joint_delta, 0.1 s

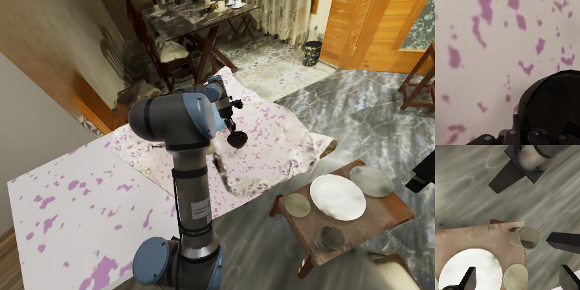R joints -74 -87 -92 -110 105 150, 384 -262 352, -37 16 -91, -61 70 37, 87. L joints -71 -132 -73 -87 78 63, 657 335 66, -29 -32 -90, -60 -67 43, 6. Camera 70 2 785, 51 41 -75, 41 -89 -20

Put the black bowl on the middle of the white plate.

R500500500500500500501 L467502498507495483494
